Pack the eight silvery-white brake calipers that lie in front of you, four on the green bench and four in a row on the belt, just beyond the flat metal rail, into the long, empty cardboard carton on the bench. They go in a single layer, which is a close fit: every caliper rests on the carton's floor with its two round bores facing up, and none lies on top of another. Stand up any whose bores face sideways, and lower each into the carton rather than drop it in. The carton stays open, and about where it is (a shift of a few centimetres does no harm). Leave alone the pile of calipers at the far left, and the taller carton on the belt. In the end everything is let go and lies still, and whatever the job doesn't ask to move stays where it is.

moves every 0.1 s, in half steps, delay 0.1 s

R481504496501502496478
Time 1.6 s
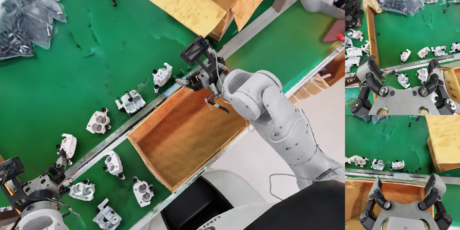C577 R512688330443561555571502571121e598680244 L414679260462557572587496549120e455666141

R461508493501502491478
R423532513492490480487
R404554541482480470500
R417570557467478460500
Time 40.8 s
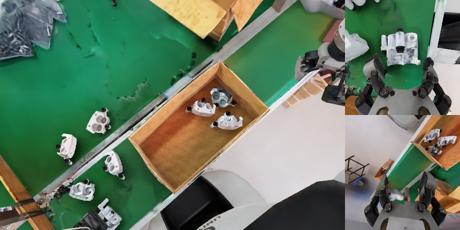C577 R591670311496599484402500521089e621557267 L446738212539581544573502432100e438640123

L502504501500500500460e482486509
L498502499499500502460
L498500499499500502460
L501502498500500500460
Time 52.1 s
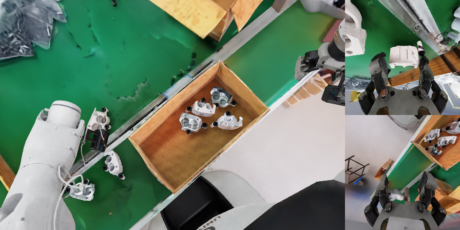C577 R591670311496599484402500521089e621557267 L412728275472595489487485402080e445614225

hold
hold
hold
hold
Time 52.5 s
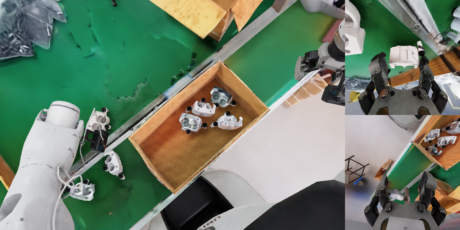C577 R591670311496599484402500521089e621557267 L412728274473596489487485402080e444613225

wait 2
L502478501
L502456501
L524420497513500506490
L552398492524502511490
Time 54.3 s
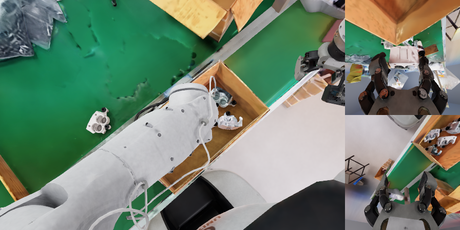C577 R591670311496599484402500521089e621557267 L485680272464593491503492400080e466576229

L534508504495502482490
L509500501
L501500503
hold
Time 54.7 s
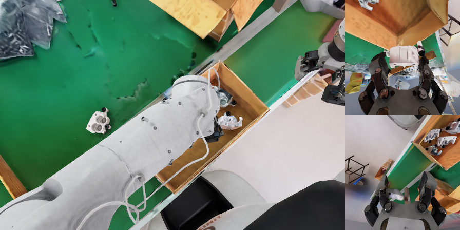C577 R591670311496599484402500521089e621557267 L492681273474596489501489401080e464580230

hold
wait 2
L500522500
L498546499
L497582491497496501490
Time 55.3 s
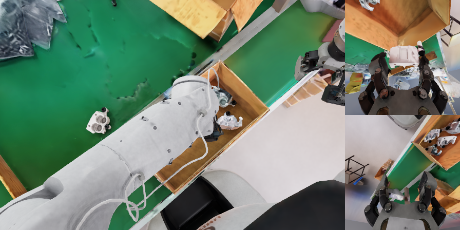C577 R591670311496599484402500521089e621557267 L492684274474596490501489401080e464583231

L494606488e489590519
L494600488e485594514
L501586488496496499490
L502570494
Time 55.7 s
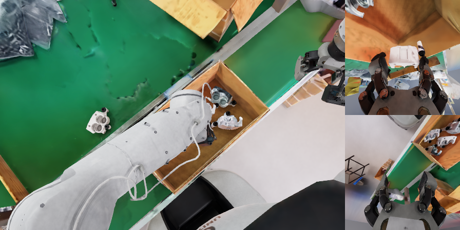C577 R591670311496599484402500521089e621557267 L490702273473596488502489401080e462597234

L502564497
L499562497e494568498
L499562497e492572494
L507558493
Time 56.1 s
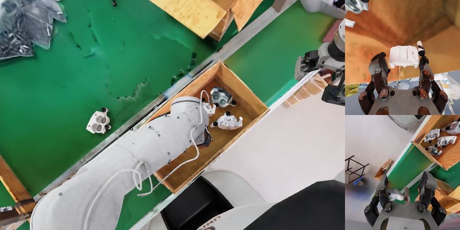C577 R591670311496599484402500521089e621557267 L490715273472595488503489401080e464608235

L506548495
L501540496
L495534497e494542491
L495520497e491530492
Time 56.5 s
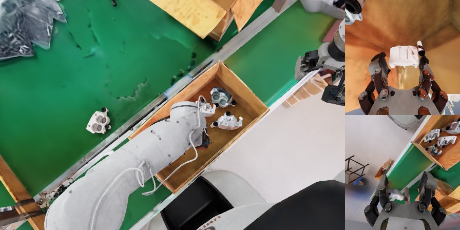C577 R591670311496599484402500521089e621557267 L490724272473595488503488401080e464616234

L502510494
hold
hold
hold
L502500501500500500514
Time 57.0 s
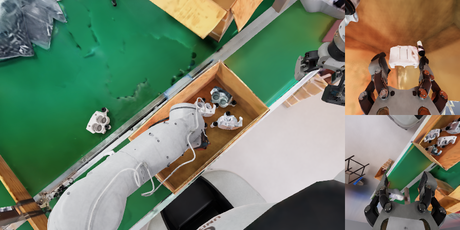C577 R591670311496599484402500521089e621557267 L490726272473595487503488401080e464620233

L500500500500500500509
L500500500500500500507
hold
hold
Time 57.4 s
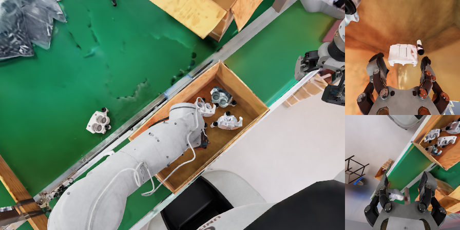C577 R591670311496599484402500521089e621557267 L490726272473595487504488401088e463619233

hold
L501476498
L501454498
L504420501503494499500
L508398498503488499500
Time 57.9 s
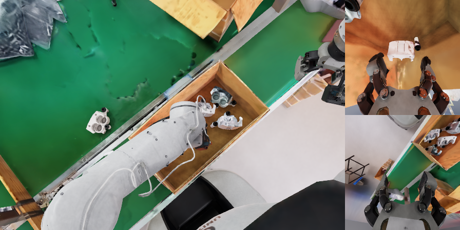C577 R591670311496599484402500521089e621557267 L490719271474595486505487401088e461615233

L504390488508470498500
L496394478511452498500
L448418459515442496500
L407444448522438493500e386422422
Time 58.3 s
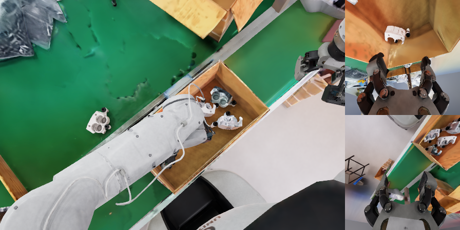C577 R591670311496599484402500521089e621557267 L490699267479597485532492406088e451601229

L380478434521440495500e381440401
L371500430520446499500
L372524424518448498510
L377534425516450499510
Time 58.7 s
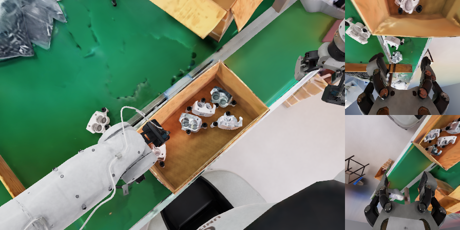C577 R591670311496599484402500521089e621557267 L466696255487599494569505427090e429592210

L378546426513452499507
L381554430514452500500e443540378
L391564432512456501500e458550391
L406572435509460501500
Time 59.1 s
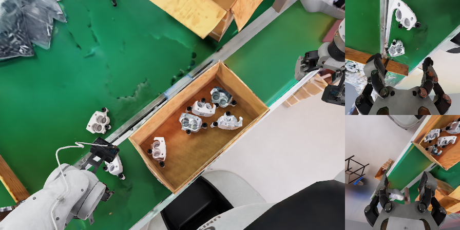C577 R591670311496599484402500521089e621557267 L441705242488599502589512456098e416596187

L435564457506474502500
L462556471502484501500
L484530489500494500500
L493510493
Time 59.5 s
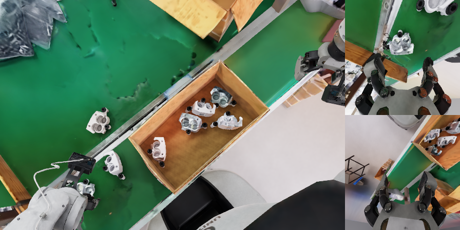C577 R591670311496599484402500521089e621557267 L430717235486599504595514471098e413603177

hold
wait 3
L493524500
L487546501500504500500
L489552498
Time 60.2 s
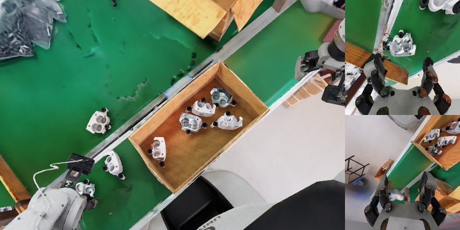C577 R591670311496599484402500521089e621557267 L429720235486599505595514471098e413604178

L492548497
L497530498
L499516497
L500506500500500500460
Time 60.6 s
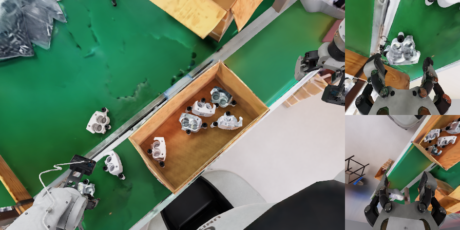C577 R591670311496599484402500521089e621557267 L427728234487599504594514470098e414608180

L500504500500500500460
L500502500500500500460
L500502500500500500460
L500502500500500500460
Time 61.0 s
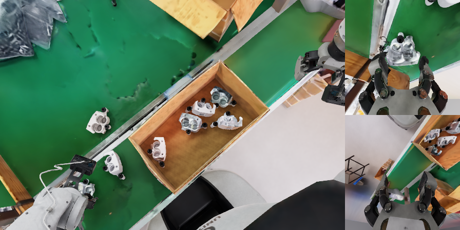C577 R591670311496599484402500521089e621557267 L427728234487599504594514470080e414609181

L500502500500500500460
L500482500
L500462500
L516426511500508500490
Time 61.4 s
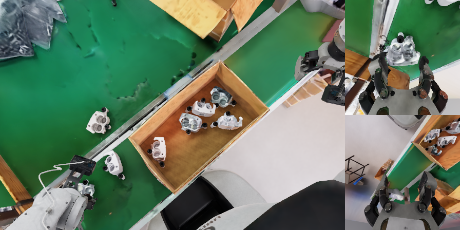C577 R591670311496599484402500521089e621557267 L427726234487599504594514470080e414607180

L533400523500514500490
L559388541504526498490
L576388548504534498490e504464505
L592396554501538498490e507472525
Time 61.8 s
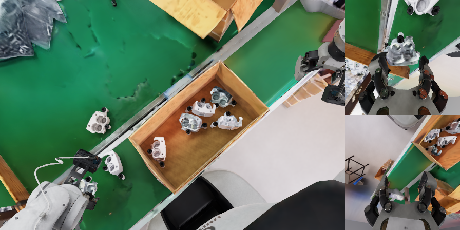C577 R591670311496599484402500521089e621557267 L436707238488599505590513458080e414598179

L600404559504540498490
L606414561504542498490
L608422562501544498490
L613438568503544499490
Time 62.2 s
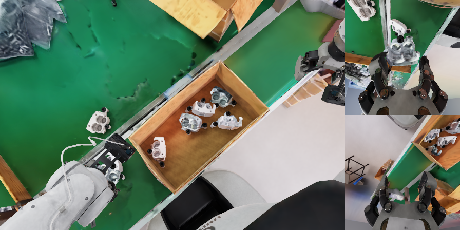C577 R591670311496599484402500521089e621557267 L453691247491599507577511437080e416593186

L615448572503544499490
L620466573502542501490
L619478577503540502490
L617494571502538501490
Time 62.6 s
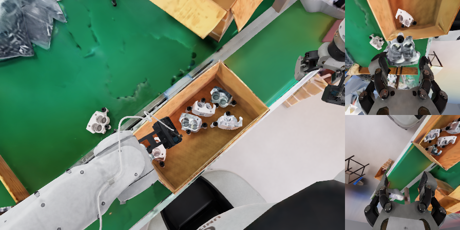C577 R591670311496599484402500521089e621557267 L480680262495599510550512414080e428589207

L610502566502534501490
L581508551502524501490
L557510537503516499490
L526508518503506499490
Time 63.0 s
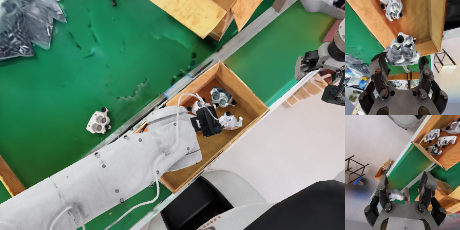C577 R591670311496599484402500521089e621557267 L499681274496599512531513406080e441591222

L511502505
hold
hold
hold
